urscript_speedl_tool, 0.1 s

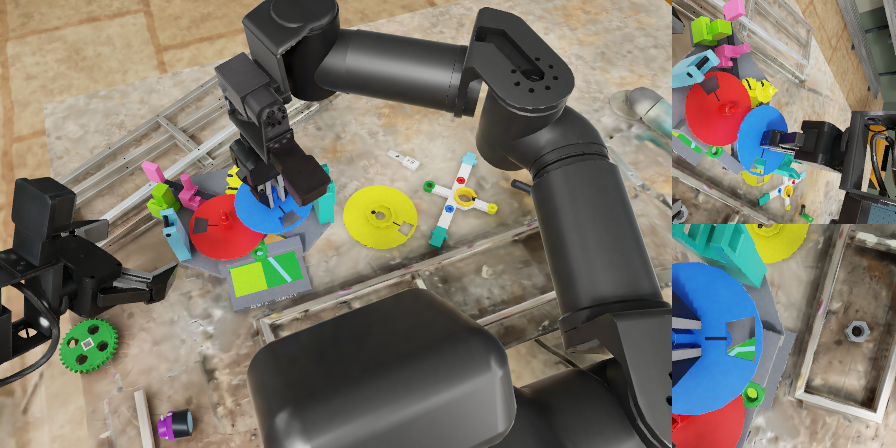R -98 635 438, 0 100 0, -81 0 -59, 15. L -237 549 300, 43 57 69, 85 0 -53, 107. Camera 877, 0 86 52, 100 0 0

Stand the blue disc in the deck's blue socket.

speedl(in_tool([0.000, -0.005, 0.026, 0.04, 0.00, 0.00]), a=5) # right
rq_move(255) # right
speedl(in_tool([0.000, 0.000, 0.000, 0.00, 0.00, 0.00]), a=5) # left
rq_move(0) # left
